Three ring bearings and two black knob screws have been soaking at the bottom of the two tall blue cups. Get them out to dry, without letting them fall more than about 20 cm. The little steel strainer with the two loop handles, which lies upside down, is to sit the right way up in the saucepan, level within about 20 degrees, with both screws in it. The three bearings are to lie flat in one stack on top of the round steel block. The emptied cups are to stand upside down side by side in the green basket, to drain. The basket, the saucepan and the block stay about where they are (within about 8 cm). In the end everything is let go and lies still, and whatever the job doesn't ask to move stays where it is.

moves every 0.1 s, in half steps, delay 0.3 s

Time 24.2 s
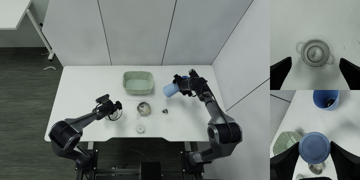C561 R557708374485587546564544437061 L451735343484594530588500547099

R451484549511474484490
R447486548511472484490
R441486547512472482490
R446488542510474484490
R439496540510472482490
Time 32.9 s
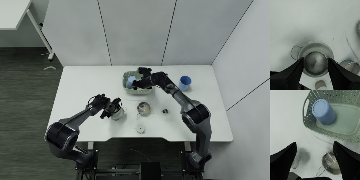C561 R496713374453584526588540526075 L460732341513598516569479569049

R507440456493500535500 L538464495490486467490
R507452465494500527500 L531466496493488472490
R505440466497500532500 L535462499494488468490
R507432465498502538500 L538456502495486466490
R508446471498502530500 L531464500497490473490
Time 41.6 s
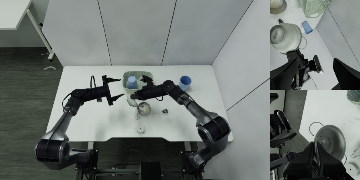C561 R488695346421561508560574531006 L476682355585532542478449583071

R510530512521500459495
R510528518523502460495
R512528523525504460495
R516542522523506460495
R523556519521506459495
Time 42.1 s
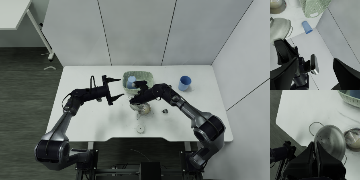C561 R489705343443582509576548544006 L476681355585532542478448583071

R525564515519506459495
R527566516521504459495
R527564516523502460495
R527560518526500461495
R522550521530498463495
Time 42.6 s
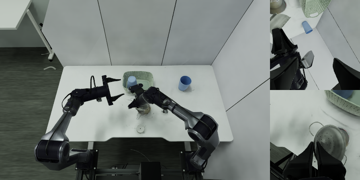C561 R493714344467592519584520551006 L476681355585532542478448583071

R516542522531498468495
R506524520524500481495
R500520520526496483495
R498518520528494483495
R494514517523494488495
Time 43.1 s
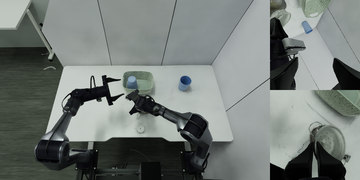C561 R500728346496594534581483556006 L476681355585532542478448583071

R490512516524494491495
R485508515524492493495
R480510516526490491495
R483506513519494496495
R482504510519494498495
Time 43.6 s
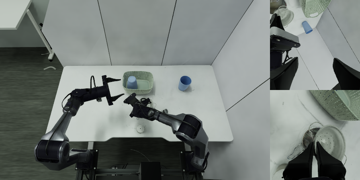C561 R501732348506588547573464558006 L476681355585532542478448583071

R480502510520492500495
R480502508518492500495
R482502507514494503495
R485500505507498506495
R489498504505500507495
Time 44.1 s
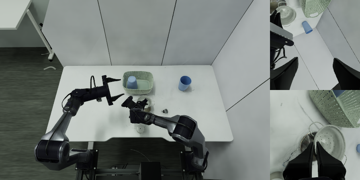C561 R499733350509582557566453558006 L476681355585532542478448583071

R489498502503502507495
R489498502503502507495
R489498504503502507495
R489498502503502507495
R493498503
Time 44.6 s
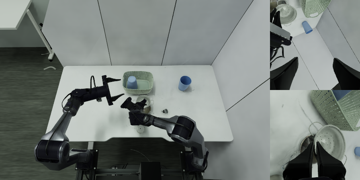C561 R498734350508579560563449559006 L476681355585532542478448583071

R496498501
hold
hold
hold
R504514491
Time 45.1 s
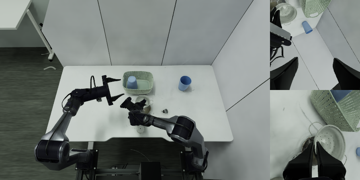C561 R497734351506579561565450557006 L476681355585532542478448583072

R507528485
R508536479
R507528485
R506524489
R506520493
R506522493
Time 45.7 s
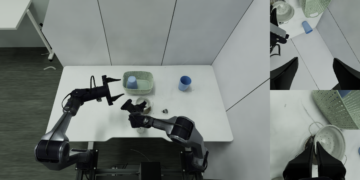C561 R497737349506579561565450557006 L476681355585532542478448583072

R507522493
R507520493
R507520493
R506520493
R505514495
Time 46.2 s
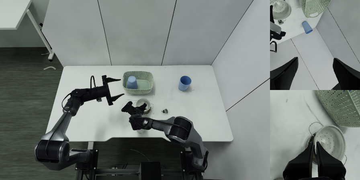C561 R498741347506579561565451557006 L476681355585532542478448583072

R505508497
R504504499
R504504499
R504504499
R504504499
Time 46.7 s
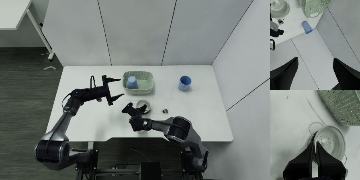C561 R498743347506579562565451557006 L476681355585532542478448583072

R504504499
R504504499
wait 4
R500500500500500500515
R500500500500500500515
R500500500500500500511
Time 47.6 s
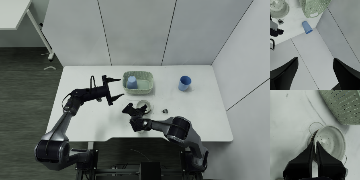C561 R499744346506579561565450557006 L476681355585532542478448583072

hold
hold
hold
hold
R500496498
